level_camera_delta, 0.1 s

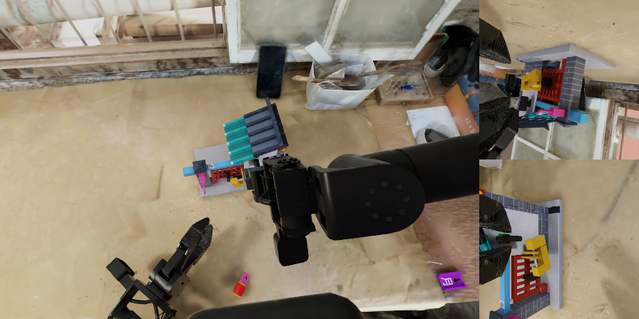R 45 566 222, -10 87 48, -98 0 -20, 20. L -70 637 114, 55 10 83, -6 -98 16, 45. Camera 718, 0 91 40, 100 0 0

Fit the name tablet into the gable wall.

R502495499500501500499 L500500500500500500501
